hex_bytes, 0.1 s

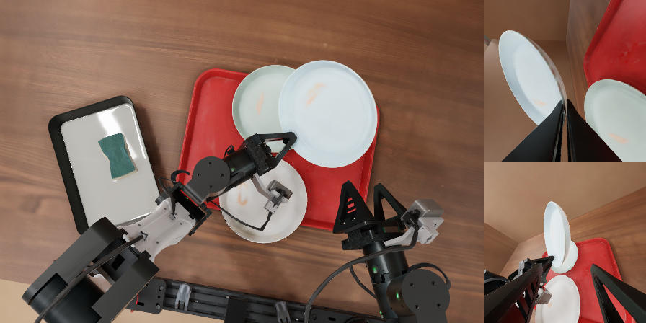R 195 622 -10, -16 35 92, 85 52 -5, 70. L 86 712 84, 86 15 49, -13 99 -8, 5. Camera 842, 0 100 6, 100 0 0

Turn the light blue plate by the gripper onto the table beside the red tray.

8147F788481080282A46F80F7FB801800800800FFF
